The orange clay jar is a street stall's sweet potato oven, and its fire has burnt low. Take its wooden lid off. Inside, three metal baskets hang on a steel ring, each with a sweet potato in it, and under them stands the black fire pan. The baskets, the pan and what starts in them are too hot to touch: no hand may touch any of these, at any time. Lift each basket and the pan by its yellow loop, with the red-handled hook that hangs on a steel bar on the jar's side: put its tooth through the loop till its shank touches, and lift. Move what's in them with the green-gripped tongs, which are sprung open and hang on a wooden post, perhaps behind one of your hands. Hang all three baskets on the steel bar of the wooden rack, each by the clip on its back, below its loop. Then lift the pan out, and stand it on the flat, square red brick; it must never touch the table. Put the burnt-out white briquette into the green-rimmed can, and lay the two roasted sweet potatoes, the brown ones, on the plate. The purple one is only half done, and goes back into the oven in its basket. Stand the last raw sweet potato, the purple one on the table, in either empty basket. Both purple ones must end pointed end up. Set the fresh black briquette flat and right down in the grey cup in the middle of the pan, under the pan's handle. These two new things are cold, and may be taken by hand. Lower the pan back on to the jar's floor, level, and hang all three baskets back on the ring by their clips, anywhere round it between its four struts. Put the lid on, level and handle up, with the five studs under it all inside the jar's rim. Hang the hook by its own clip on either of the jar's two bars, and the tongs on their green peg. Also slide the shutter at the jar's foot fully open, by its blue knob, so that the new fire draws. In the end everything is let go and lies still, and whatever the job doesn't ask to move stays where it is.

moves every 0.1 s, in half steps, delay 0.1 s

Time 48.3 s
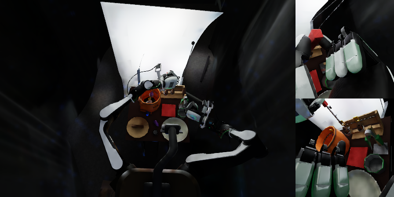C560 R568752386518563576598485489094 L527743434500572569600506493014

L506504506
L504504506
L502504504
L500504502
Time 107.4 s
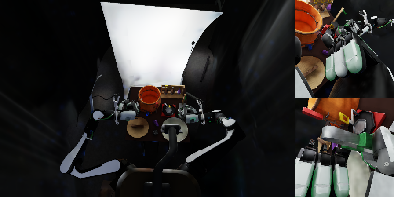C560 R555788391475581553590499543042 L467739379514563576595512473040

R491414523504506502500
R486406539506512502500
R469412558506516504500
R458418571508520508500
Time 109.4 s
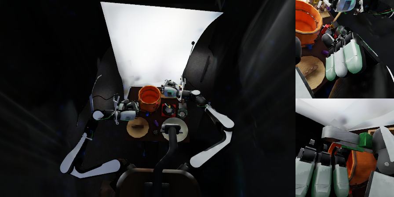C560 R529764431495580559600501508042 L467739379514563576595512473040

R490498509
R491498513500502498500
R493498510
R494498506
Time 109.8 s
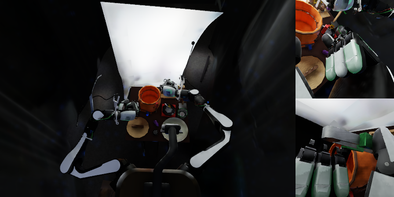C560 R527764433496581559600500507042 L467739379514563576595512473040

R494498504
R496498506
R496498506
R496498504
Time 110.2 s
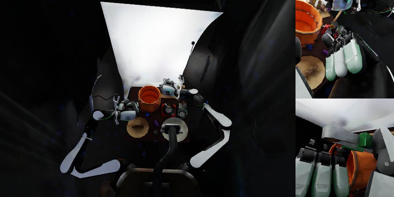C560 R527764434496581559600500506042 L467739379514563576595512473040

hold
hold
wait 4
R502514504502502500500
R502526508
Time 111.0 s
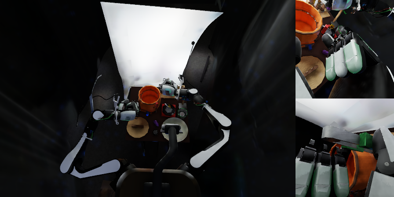C560 R526764434496580560600500506042 L467739379514563576595512473040

R502540506
R500536504
R498524500
R496520498
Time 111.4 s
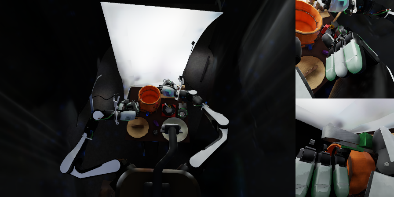C560 R527770435497580560600499505043 L467739379514563576595512473040

R496518498
R498520500
R500516498
R500512498
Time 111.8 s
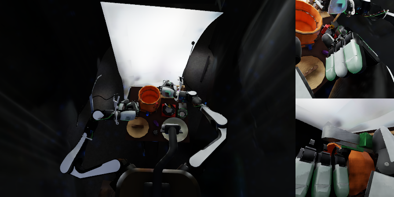C560 R527773435497580560600500505043 L467739379514563576595512473040

R500512498
R500512500
R498512498
R498508498
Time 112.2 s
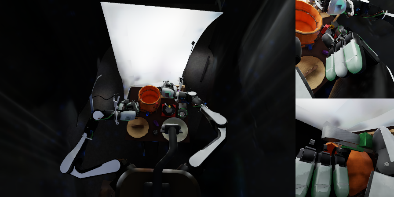C560 R527774436497580560600500505043 L467739379514563576595512473040

R498506498
R500504498500500500474
R500502500500500500474
R500502500500500500482
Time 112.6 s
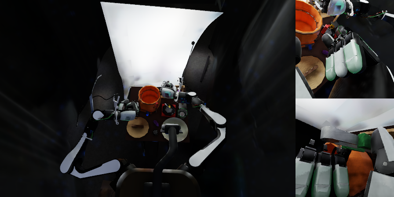C560 R527775435497580560600500505035 L467739379514563576595512473040

R502502498500500500487
R500502498500500500487
R502502500500500500487
hold
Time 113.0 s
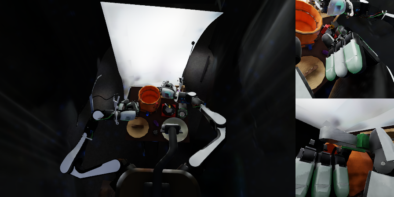C560 R527775435497580560600500505035 L467739379514563576595512473040

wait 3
R502488498
R502474496
R502460494
R502450494
R505442478502502500490
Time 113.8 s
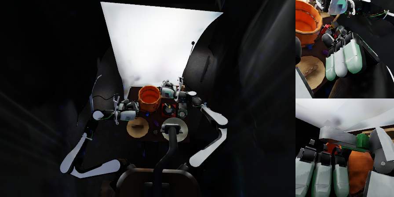C560 R526770434497581559600500506035 L467739379514563576595512473040

R506438460
R519446443492502504490
R532458436482504509490
R535470454486504507490
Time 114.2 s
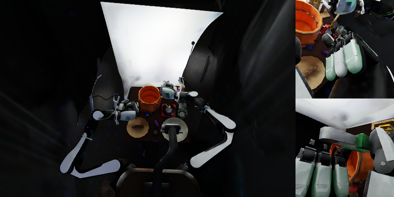C560 R527763423495585552600503505035 L467739379514563576595512473040

R537474454486504505490
R539476444478502505490
R531476450484500505490
R531480450484502505490
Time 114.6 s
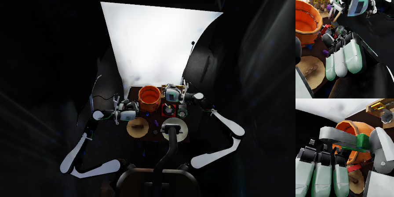C560 R532760413492591540600507504035 L467739379514563576595512473040

R535490440476504505490
R529490450484502503490
R527498452484500501490
R529510442476502501490
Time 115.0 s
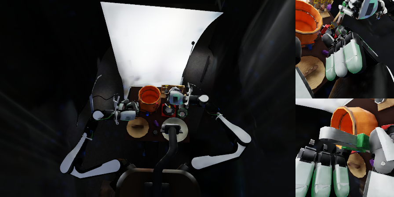C560 R537760403491596525600510500035 L467739379514563576595512473040

R523508451480502501490
R521520455480502499490
R521534453476502499490
R520536457476500497490
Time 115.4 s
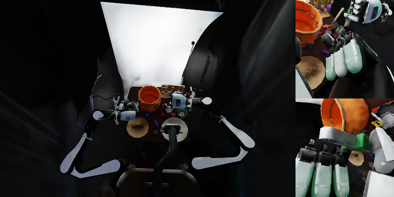C560 R541765393491599509600509497035 L467739379514563576595512473040

R518544459476502495490
R514552461474502496490
R510552463476502495490
R508552467478502495490
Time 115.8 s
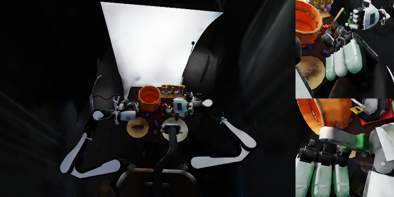C560 R544774385494599491600505495035 L467739379514563576595512473040

R508550469478502495490
R506548472480502495490
R503536480486502497490
R501528484488500497490
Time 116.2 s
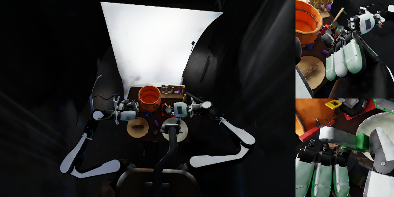C560 R546783380497598478600502493035 L467739379514563576595512473040

R501524486490500499490
R501520488492500498490
R501516490492502498490
R498508494
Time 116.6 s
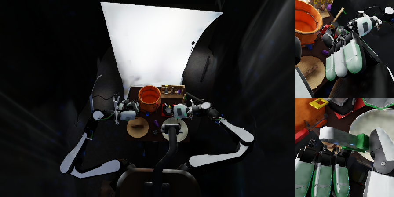C560 R546787377498596472600499492035 L467739379514563576595512473040

R498508496496500500490
R500510494
R500510494496500498490
R500506496
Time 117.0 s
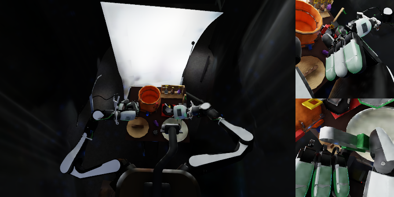C560 R547789376499595470600499492035 L467739379514563576595512473040

R498504498
R498504498
R498504498498500500490
hold
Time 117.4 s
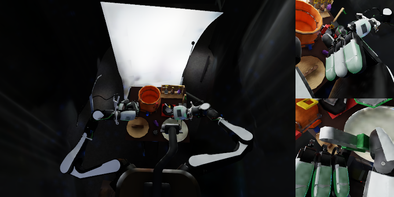C560 R547790376499595469600498492035 L467739379514563576595512473040

hold
hold
hold
R498508500
R498516500
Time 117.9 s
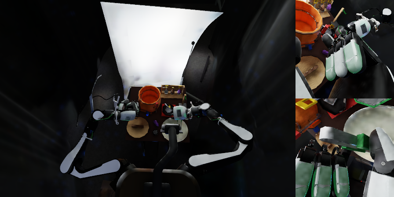C560 R547790376499595469600498492035 L467739379514563576595512473040

R498520498
R498518498
R498516498
R498516498
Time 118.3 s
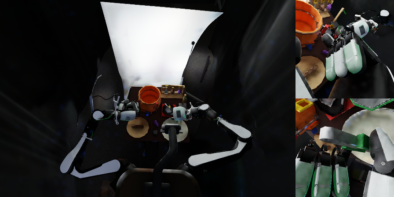C560 R546794375499595469600498492035 L467739379514563576595512473040

R500512498
R500510498
R498510500
R498506500
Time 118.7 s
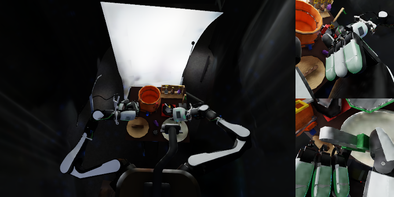C560 R546796375499595469600498492035 L467739379514563576595512473040

hold
hold
hold
R500500500500500500516
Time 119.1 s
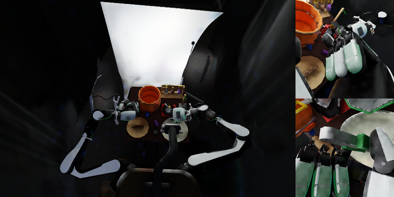C560 R546796375499595468600498492035 L467739379514563576595512473040

R500500500500500500516
R500500500500500500511
R500500500500500500507
R500500500500500500505
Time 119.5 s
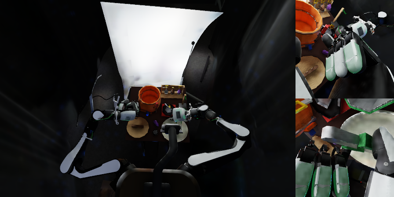C560 R546796375499595468600498492041 L467739379514563576595512473040

hold
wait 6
R501472512
R501444522
R497426544514498503500
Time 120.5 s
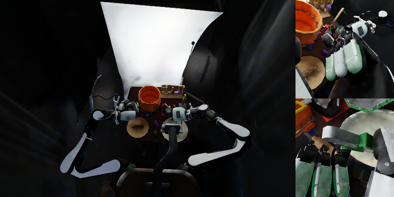C560 R546792376500594466600497492042 L467739379514563576595512473040

R497424556526498502500
R500424562532500504500
R498424568538498506500
R496430570540500506500
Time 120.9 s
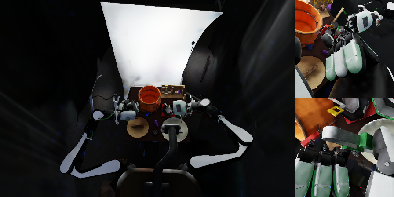C560 R545778388498599486600501494042 L467739379514563576595512473040

R494438568538500504500
R494452568536502502500
R494462570536502502500
R491476549522502501500
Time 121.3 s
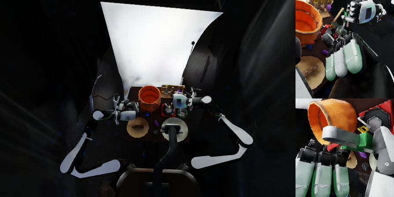C560 R544768402496599514600504495042 L467739379514563576595512473040

R489488551520502499500
R488490565530500496500
R489496551520500499500
R489502549518502499500
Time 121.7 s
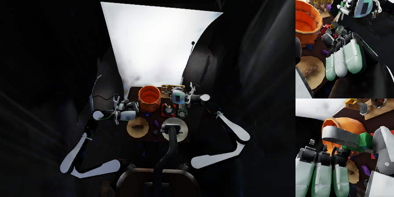C560 R543765412498596530600504494042 L467739379514563576595512473040

R488496561526500496500
R487500551520502497500
R486504543516502497500
R486504539516500497500
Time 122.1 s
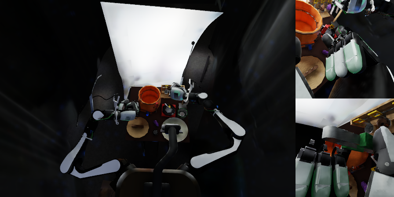C560 R542764422500589545600502494042 L467739379514563576595512473040

R486504535514500499500
R490504531512500499500
R491504517
R493504512504500500500
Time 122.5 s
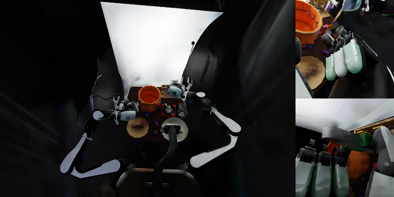C560 R540764428502585552600502494042 L467739379514563576595512473040

R495500514506500498500
R495502514506500498500
R495500514506500500500
R495502512506500500500
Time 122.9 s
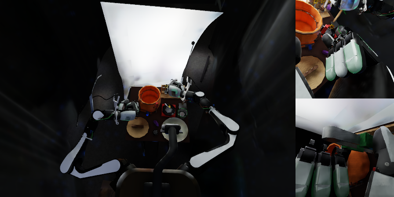C560 R540764430502583556600501495042 L467739379514563576595512473040

R497502510
R496502508504500500500
R496500506
R496502504
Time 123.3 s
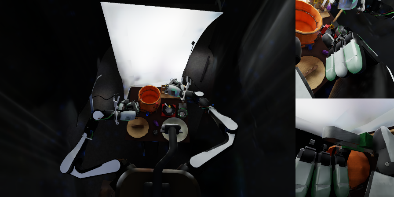C560 R539764432502581559600501494042 L467739379514563576595512473040

hold
hold
hold
hold
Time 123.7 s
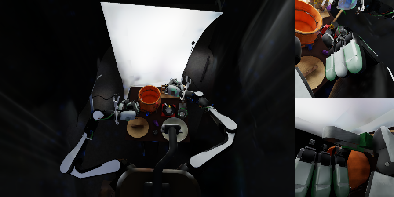C560 R539764433502581559600501494042 L467739379514563576595512473040

hold
R500510506502500498500
R503522512
R501532510502500498500
R498532506
R494524502
